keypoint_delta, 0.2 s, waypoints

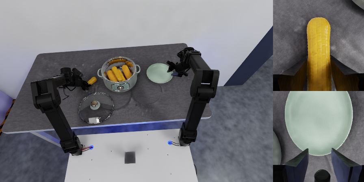R 210 754 647, -45 84 29, 82 52 -24, 34. L -380 839 627, 42 77 48, 76 -2 -65, 34. Camera 860, -2 83 55, 100 3 0

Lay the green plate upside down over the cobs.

R519508504497499495487497494 L500500500474500522526499478
